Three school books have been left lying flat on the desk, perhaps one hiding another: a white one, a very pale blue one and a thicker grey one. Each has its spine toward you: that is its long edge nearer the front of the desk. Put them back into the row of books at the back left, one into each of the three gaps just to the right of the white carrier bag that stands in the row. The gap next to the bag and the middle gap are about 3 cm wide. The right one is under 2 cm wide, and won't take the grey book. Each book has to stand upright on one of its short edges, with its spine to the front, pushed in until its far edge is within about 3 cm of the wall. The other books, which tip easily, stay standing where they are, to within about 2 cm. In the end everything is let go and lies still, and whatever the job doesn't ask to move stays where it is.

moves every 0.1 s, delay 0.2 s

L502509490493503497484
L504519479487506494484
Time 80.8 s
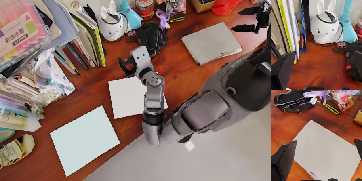C571 R596631365430560538549502587081e635628318 L493633332453528584587500549082e518640257

L505524472482508493491
L506522472482508493500
L504513483489506495500
L503514484489505495500
L502514485490504495500
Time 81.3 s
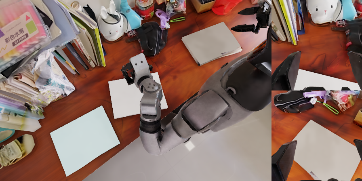C571 R596631365430560538549502587081e635628318 L496641323464548580591501540067e516636251

L501515483488505496500
L500510489492503497500e494488490
L499508491493502498500e494488492
L500507493494502497500
L501507493495502497500
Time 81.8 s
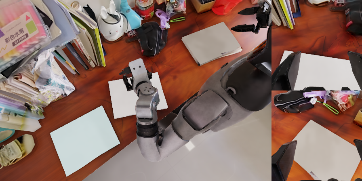C571 R596631365430560538549502587081e635628318 L497647317473561574594501534067e514632247

L500507493495502497500
L500507492494502498500
L498506493494502499500
L498506493495502499500
L498504495497501499500
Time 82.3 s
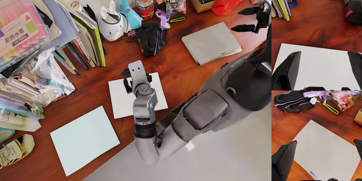C571 R596631365430560538549502587081e635628318 L498650315478568570595499531067e513629246

L497501496e497493496
L495499497e497493496
L496498499
L497499500
L497500499
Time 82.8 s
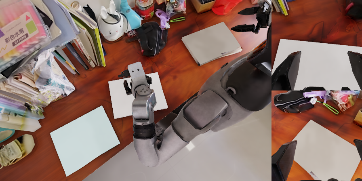C571 R596631365430560538549502587081e635628318 L499652313481571568596498529067e512628244

L497499499
L498499500
hold
hold
hold
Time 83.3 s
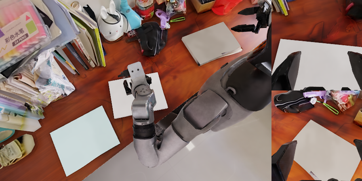C571 R596631365430560538549502587081e635628318 L498652313481571568596498529067e511627245

L494508511493499498500
L490517523486498496500
L496520518485499494500
L500531512482499492500
L497534514482499493500
L496529517484500494500
L498536510485500494500
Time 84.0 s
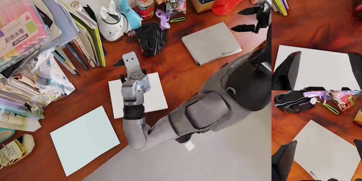C571 R596631365430560538549502587081e635628318 L494656322482580557595499532067e504625257

L497540508487500496500
L496541511488500497500
L497530506492500499500e500500516
L498520501496500500500e499498505
L501511500
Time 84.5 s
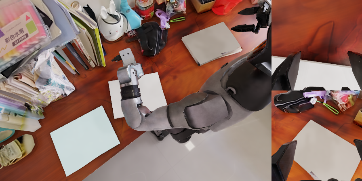C571 R596631365430560538549502587081e635628318 L492671328488591540594498533067e502627271

L502507502
L503508498
L504511494
L509511480496502499500
L513510468493502498500
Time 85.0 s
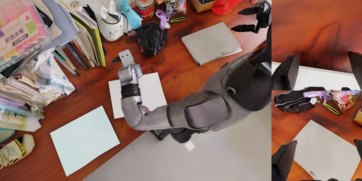C571 R596631365430560538549502587081e635628318 L491675329487590541594498534067e502627271

L518509458491502497500
L520508455490503496500
L522508455491503495500
L523508456491503495500
L524508456491503495500
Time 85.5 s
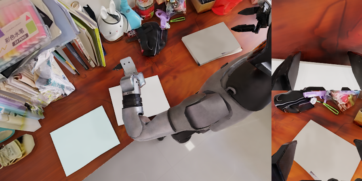C571 R596631365430560538549502587081e635628318 L493674319484591539593501536067e503627262

L524508456491503495500
L521508461492504495500
L500500500500500500500
L500500500500500500500
L499504511
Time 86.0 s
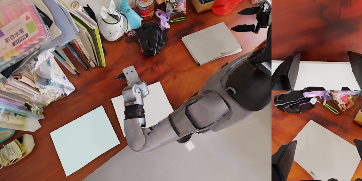C571 R596631365430560538549502587081e635628318 L497675309486592536593500537067e504625254

L500504504
L502503501e500503504
L502503498
L502503498
L498500491497496498500
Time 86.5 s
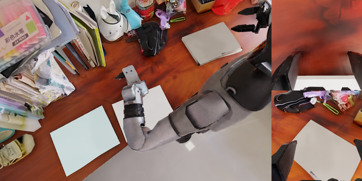C571 R596631365430560538549502587081e635628318 L496675310487592536593499537067e504624255

L494498484495491497500
L491500480494487496500
L491503481494487496500
L495506485497492498500
L498508485498496499500
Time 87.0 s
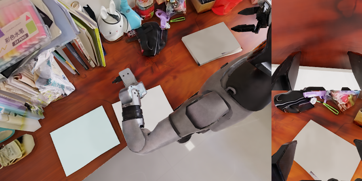C571 R596631365430560538549502587081e635628318 L494675306486594530588498547067e504623253

L502508485
L503507483497501500500e508505490
L504507481496501500500e508505490
L506507480495502499500
L507507481495502498500
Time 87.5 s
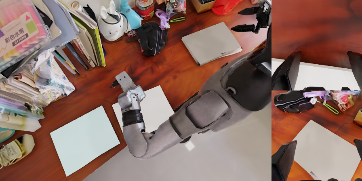C571 R596631365430560538549502587081e635628318 L492675303483593532585497553067e505623250

L507507481495502498500
L508507483496501498500
L508507484496501498500
L508507487496502497500
L507507489495502497500
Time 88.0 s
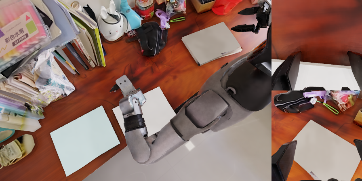C571 R596631365430560538549502587081e635628318 L492675299482593532585498553066e507623246

L505492495501502501500
L504476501508501504500
L509471498514496503500e518497475
L512470499519491501500e528502470
L512474493520487498500
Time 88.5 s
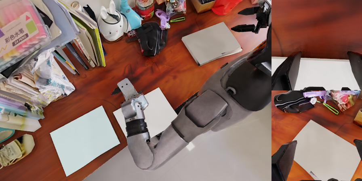C571 R596631365430560538549502587081e635628318 L494672296481593533585499552066e510621242

L511475491520487498500
L510478489520487496500
L510480487518487496500
L510483485517487495500
L512485483516487494500
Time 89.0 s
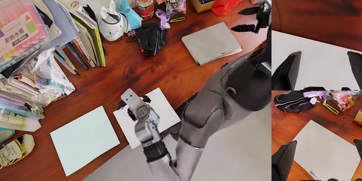C571 R596631365430560538549502587081e635628318 L501664290478583552572478566066e527622230

L512487481516487493500
L513488481515487493500
L513490480515487492500
L514492479514488492500
L515494478514488490500
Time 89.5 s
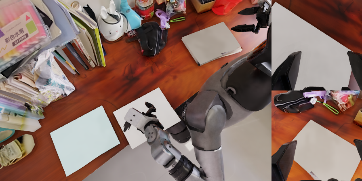C571 R596631365430560538549502587081e635628318 L506659282474571565553454571066e548619225

L515496476514487490500
L515497476514487489500
L515498474514486489500
L516499474514487488500
L516501473514486488500
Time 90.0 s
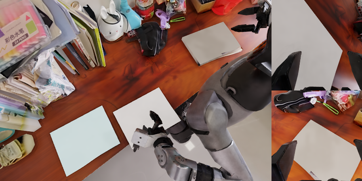C571 R596631365430560538549502587081e635628318 L512657273469559574531432567066e564615227

L516504473514487488500
L518506473514487487500
L518510472515487486500
L519513472515487486500
L518520474516487487500
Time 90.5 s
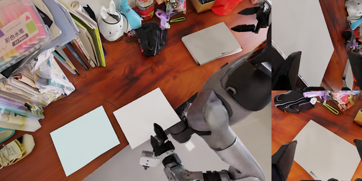C571 R596631365430560538549502587081e635628318 L517658262463547580508416553066e569613230

L516526477517488488500
L509531488517492492500
L505532497515495496500
L504528502512497498500
L503519505509498499500
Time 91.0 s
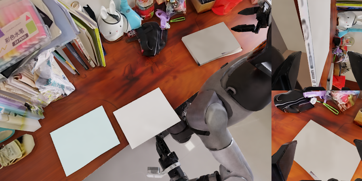C571 R596631365430560538549502587081e635628318 L520668256457529585491405528066e565619230

L502510506507499499500
L501505508505500500500
L501503507504500500500
L502503505503500500500
L502503504503500499500
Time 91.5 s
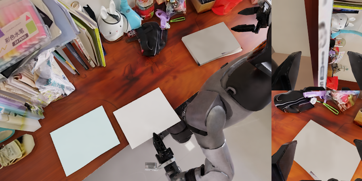C571 R596631365430560538549502587081e635628318 L518674260455516588493401515066e559628232

L502503504503500499500
L502502505503501499500
L502502504503501499500
L504502501
L505502499
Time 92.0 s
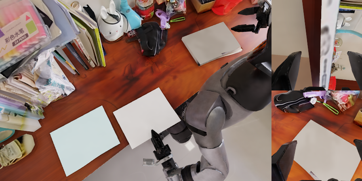C571 R596631365430560538549502587081e635628318 L517674264455510589496401509066e557631234

L506501498
L505501498
L505501498
L505500498
L504500498
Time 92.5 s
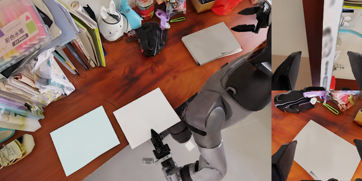C571 R596631365430560538549502587081e635628318 L517675264456509589496400508066e556632234

L503500499
hold
hold
hold
L502498497501497501460
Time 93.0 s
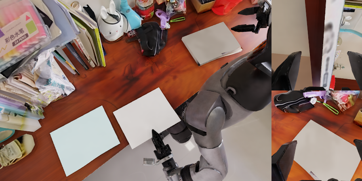C571 R596631365430560538549502587081e635628318 L518675264456510589495401509066e556631234

L503497494502495501460
L502497494501496501460
L500499496500498501466
L499500498500499501478
L499501498499499500488
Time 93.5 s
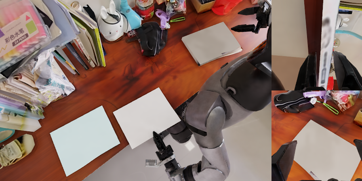C571 R596631365430560538549502587081e635628318 L519674263453508588495400506018e558631234

L499500498499499500488
L499499498499499500488
L499498499
L499498498
L497491497497499508490
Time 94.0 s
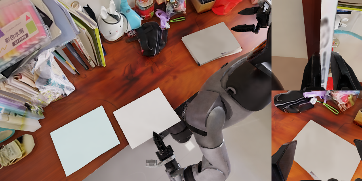C571 R596631365430560538549502587081e635628318 L519674263453508588495400506014e558630234

L495485495495499515490
L493479496493499521490
L490478496492500524490
L487477500491500525490e508490497
L484477503491499526490e507492498
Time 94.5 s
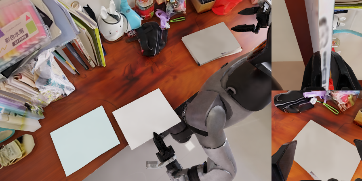C571 R596631365430560538549502587081e635628318 L518669262451506587509401511013e562628234

L482476507490498525490
L480476509489498524490
L479476511488498522490
L477477511487498523490
L477478513486498523490
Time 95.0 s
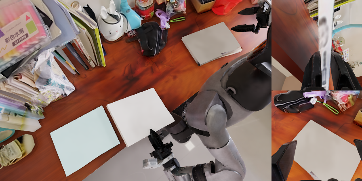C571 R596631365430560538549502587081e635628318 L512660264449502586539411525013e566625234

L477479513486498523490
L475480514486498523490
L474481516486498523490
L473482517486498522490
L474483518485498522490
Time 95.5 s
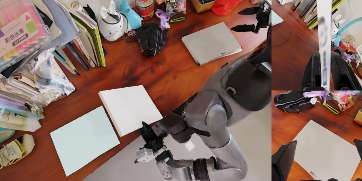C571 R596631365430560538549502587081e635628318 L504652270447501585561431539014e567626236

L473485519485498522490
L472486520485497523490
L471488520485497522490
L472488520484497521490
L472490522483498520490
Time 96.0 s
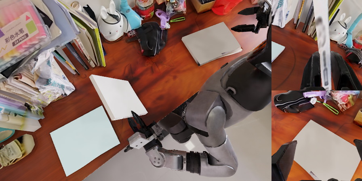C571 R596631365430560538549502587081e635628318 L493646279445501583576460551014e563631237

L471492523483498520490
L473494522486498515490
L476496520490498509490
L481496517493498504490
L488496511496499502490
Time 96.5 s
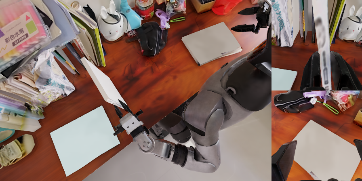C571 R596631365430560538549502587081e635628318 L481643288442505581581491558014e554637239

L491495510498500502488
L492493511499500502489
L491493513499500502489
L493493512
L494493511
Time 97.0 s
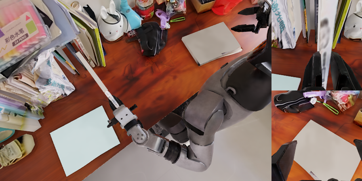C571 R596631365430560538549502587081e635628318 L476643292441509580580495560012e548638239

L495493511500500502490
L494493511
L495493510
L497494508
L499494506
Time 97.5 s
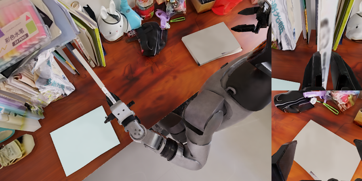C571 R596631365430560538549502587081e635628318 L474643295440511579579495561012e545639240

L499494505
L499494505
L499494505
L499494505
L500494504
L500495503
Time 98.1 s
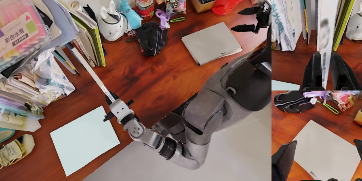C571 R596631365430560538549502587081e635628318 L474643295440511579579495561012e544640240

L500495502
L500496501
L500496501
L500496501
L500497501
L500497501
L500497500
L500498500
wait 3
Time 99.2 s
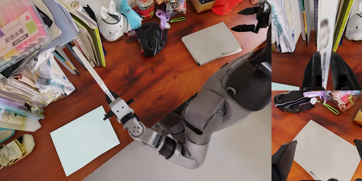C571 R596631365430560538549502587081e635628318 L474643296440511579579496561012e543640241

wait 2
L500500502
L501499504499500500490
L502499507
L503500508
L502501506
L501501503
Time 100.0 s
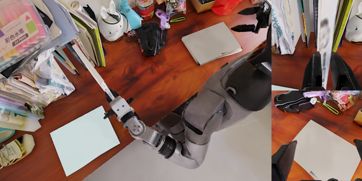C571 R596631365430560538549502587081e635628318 L474641297440510579579497561012e543640241

L501502502
L501502501
hold
hold
hold
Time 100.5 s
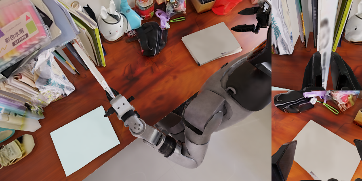C571 R596631365430560538549502587081e635628318 L474641298440510579579497561012e543640241

hold
hold
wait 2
L499500502
L498500504
L496500506
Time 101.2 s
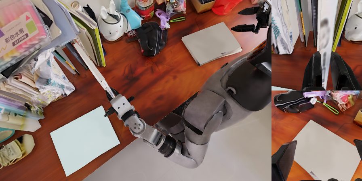C571 R596631365430560538549502587081e635628318 L474642299440511579580497560012e543640241

L495501507
L494501507
L494503506
L494503505
L494503505
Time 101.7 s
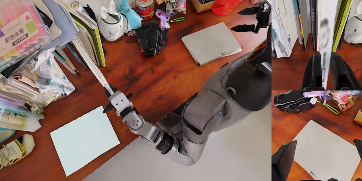C571 R596631365430560538549502587081e635628318 L473641302440510580580497560012e540641243

L495503504
L496503502
L498503500
L498503500
L499503500
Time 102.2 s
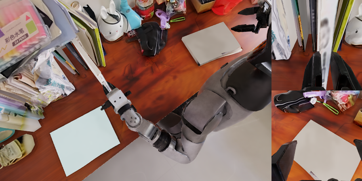C571 R596631365430560538549502587081e635628318 L471641304440510580580497560012e538642244

L499503500
L499502499
hold
hold
hold
hold
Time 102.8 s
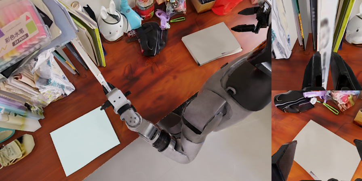C571 R596631365430560538549502587081e635628318 L471642304440511579580497560012e538642244

L502500497
L504500493
L503499494
L504499494
L504499493
L505499493
L505498493
L505498493
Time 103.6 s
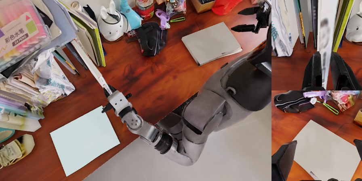C571 R596631365430560538549502587081e635628318 L472642301440512579580498561012e540641243

L505498493
L503499495
L502499497
L501498499
L501499499
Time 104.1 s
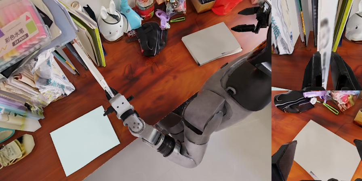C571 R596631365430560538549502587081e635628318 L474642299440512579580498561012e542640241

L501499499
L501498499
L501498499
hold
hold
hold
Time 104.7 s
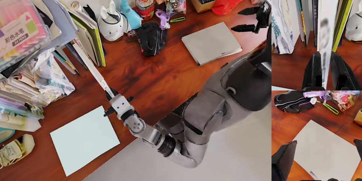C571 R596631365430560538549502587081e635628318 L474642299440512579579497561012e542640241

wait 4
L498500502
L496500505
L495501505
L495503505
L495504506499500498490
L496503506
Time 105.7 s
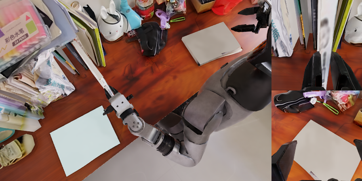C571 R596631365430560538549502587081e635628318 L473641300440510579580497560012e541641242

L497503504
L499503502
L499502502
L499501502
L500501502
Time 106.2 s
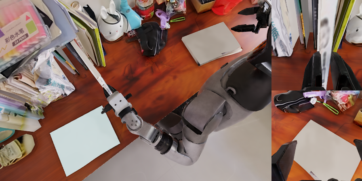C571 R596631365430560538549502587081e635628318 L472641301440511579579496561012e540641243

hold
hold
hold
L498501502
L496501504
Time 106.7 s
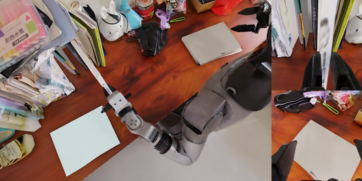C571 R596631365430560538549502587081e635628318 L472641301440511579580496560012e539641243

L496501505
L496502505
L495502506
L495501506
L497499504
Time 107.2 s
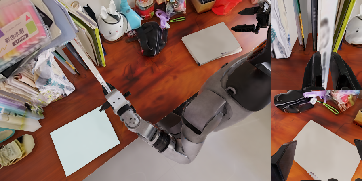C571 R596631365430560538549502587081e635628318 L470642303440511580580495560012e538642244

L499497503
L499496503
L499496503
L499496503
L500496503
L500496503
L500496503
L500496502
L500496502
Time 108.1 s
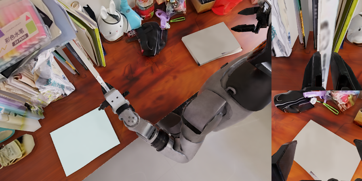C571 R596631365430560538549502587081e635628318 L469643304440513579579495561012e537642245

L499496502
L499496502
L499496502
L501496503
L501496503
L502495504
L503495504
L504495505
L505495505
L505495505
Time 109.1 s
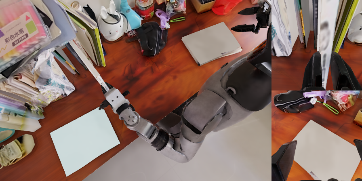C571 R596631365430560538549502587081e635628318 L469643304439514578578496562012e537642245

L505495505
L504495504
L503494504
L502495503
L502495503
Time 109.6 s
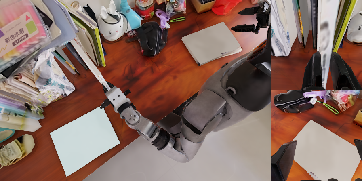C571 R596631365430560538549502587081e635628318 L470644305439514578579496562012e537642245

L502495503
L502495503
L502495503
L502495502
L502495502
L502495502
L502495502
L501496502
hold
L499502499
